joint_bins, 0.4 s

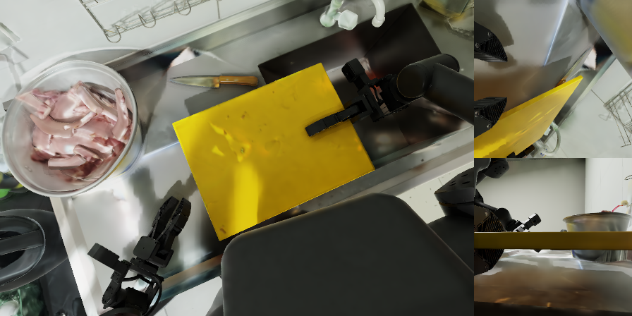R joints -7 -64 33 -85 -81 58 74, 249 -211 92, -2 100 0, 1 0 -100, 8. L joints 62 21 19 -133 52 24 -37, 213 174 68, 65 -70 -30, -34 -62 70, 46. Camera 159 34 780, 14 -6 -99, -39 -92 0

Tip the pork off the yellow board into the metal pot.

128 142 142 151 157 112 150 0 128 128 128 128 128 128 128 107
